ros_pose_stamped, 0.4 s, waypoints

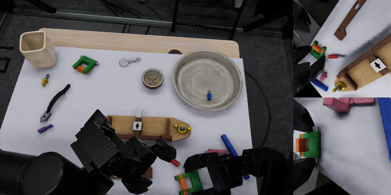R 219 -102 33, -15 46 -88, -95 -30 0, 55. L 231 -8 133, -4 -47 -88, 75 -60 29, 66. Camera 155 21 759, 41 3 -91, 7 -100 0
right_pose: {position: {x: 0.2193, y: -0.1016, z: 0.0325}, orientation: {x: -0.782, y: 0.572, z: 0.201, w: 0.147}}
right_gripper: {position: 0.0548}
left_pose: {position: {x: 0.2313, y: -0.0082, z: 0.1329}, orientation: {x: 0.888, y: 0.393, z: -0.114, w: 0.212}}
left_gripper: {position: 0.0659}

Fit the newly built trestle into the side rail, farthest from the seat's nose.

right_pose: {position: {x: 0.2206, y: -0.1007, z: 0.0375}, orientation: {x: -0.782, y: 0.572, z: 0.201, w: 0.147}}
right_gripper: {position: 0.0129}
left_pose: {position: {x: 0.2413, y: -0.0005, z: 0.1364}, orientation: {x: 0.916, y: 0.307, z: -0.033, w: 0.258}}
left_gripper: {position: 0.0758}
